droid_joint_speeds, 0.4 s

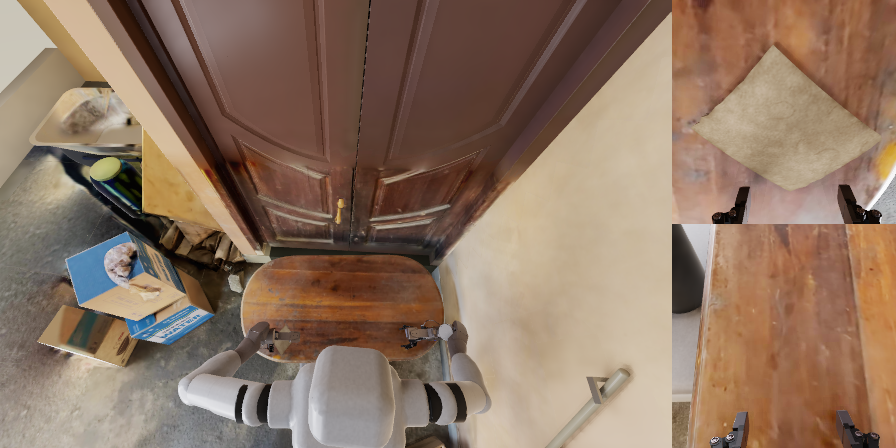R joints 0 40 -24 -48 -13 -39 57, 224 -298 47, 0 64 -77, 100 0 0, 70. L joints -10 53 66 -82 19 28 -37, 217 349 22, 0 6 -100, -100 -1 0, 70. Camera 59 23 1519, 48 0 -88, -1 -100 -1

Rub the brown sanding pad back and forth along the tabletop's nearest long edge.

[0.00, 0.00, 0.00, 0.00, 0.00, 0.00, 0.00, 0.00, -0.01, -0.08, 0.02, 0.06, 0.03, 0.02, 0.01, 0.00]
